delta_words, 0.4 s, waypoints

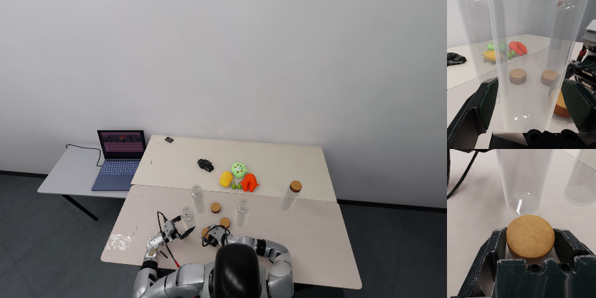R -77 984 300, -79 49 37, 43 0 90, 48. L -151 914 329, 81 3 59, 59 -1 -81, 63. Camera 1017, 0 77 64, 100 0 0

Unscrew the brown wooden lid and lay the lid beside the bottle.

R left 2 down 15 near 2 cw 1 tipleft 1 close 44 L close 41
